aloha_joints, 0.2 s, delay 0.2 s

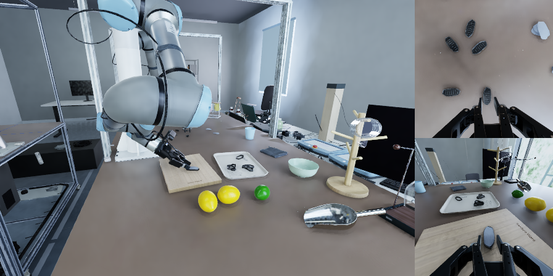R joints -14 -95 119 -112 36 143, 228 -385 43, 77 -26 -58, -32 -95 0, 42. L joints -28 -111 -104 -98 -109 -144, 360 224 45, 0 0 -100, 96 -29 0, 33. Camera 49 -1247 464, 29 91 -31, 95 -31 0
[-0.487, -1.929, -1.817, -1.714, -1.895, -2.505, 0.38, -0.246, -1.663, 2.081, -1.961, 0.635, 2.495, 0.48]

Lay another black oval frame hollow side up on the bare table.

[-0.487, -1.929, -1.817, -1.714, -1.895, -2.505, 0.38, -0.113, -1.814, 2.210, -1.486, 0.926, 2.077, 0.48]
